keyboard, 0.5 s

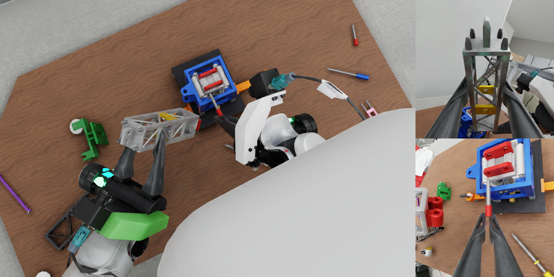R 24 699 153, -61 64 46, 79 49 35, 5. L -74 605 105, 27 -46 84, 83 -34 -45, 32. Camera 817, 0 99 17, 100 0 0

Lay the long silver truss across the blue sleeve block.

R> x5 L> a1 f5 w7 k8 q5 l18 x32
